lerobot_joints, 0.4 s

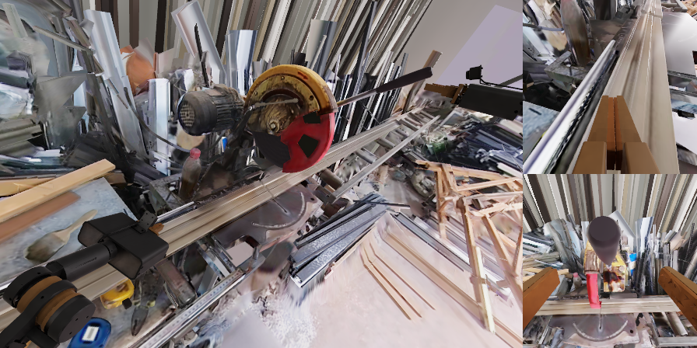R joints 62 3 166 84 -39 33 -52, 677 -638 625, 90 37 -24, 38 -93 0, 72. L joints -145 -116 135 -74 6 39 1, 734 -104 144, 59 -68 -44, -76 -65 0, 0. Base. Head -30 42. Camera 339 -16 677, 64 -51 -58, -38 -86 33
{"right_j1.pos": 61.7, "right_j2.pos": 2.5, "right_j3.pos": 165.6, "right_j4.pos": 84.3, "right_j5.pos": -39.4, "right_j6.pos": 32.9, "right_j7.pos": -51.8, "right_grip.pos": 100, "left_j1.pos": -145.1, "left_j2.pos": -116.4, "left_j3.pos": 134.7, "left_j4.pos": -74.2, "left_j5.pos": 6.3, "left_j6.pos": 39.2, "left_j7.pos": 1.2, "left_grip.pos": 0, "forward.pos": 0.0, "left.pos": 0.0, "turn_left.pos": 0.0, "pan.pos": -29.9, "tilt.pos": 41.9}

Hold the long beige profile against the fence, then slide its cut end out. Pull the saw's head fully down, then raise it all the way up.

{"right_j1.pos": 69.3, "right_j2.pos": 12.3, "right_j3.pos": 158.6, "right_j4.pos": 75.4, "right_j5.pos": -43.3, "right_j6.pos": 37.4, "right_j7.pos": -44.7, "right_grip.pos": 68, "left_j1.pos": -145.2, "left_j2.pos": -115.9, "left_j3.pos": 134.3, "left_j4.pos": -72.6, "left_j5.pos": 5.8, "left_j6.pos": 37.3, "left_j7.pos": 1.6, "left_grip.pos": 0, "forward.pos": -0.1, "left.pos": 0.0, "turn_left.pos": 0.0, "pan.pos": -29.8, "tilt.pos": 42.0}
